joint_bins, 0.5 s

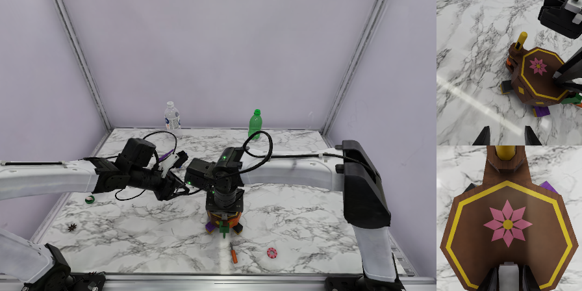R joints 68 120 100 -66 14 70, 196 -23 94, 26 -1 -97, -5 -100 0, 20. L joints -40 81 44 -6 25 2, 247 105 133, 26 -74 -62, -83 -50 25, 34. Camera -174 1 659, 77 -1 -64, 0 -100 1

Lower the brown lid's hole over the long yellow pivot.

128 128 128 126 128 128 54 128 128 128 128 128 128 92
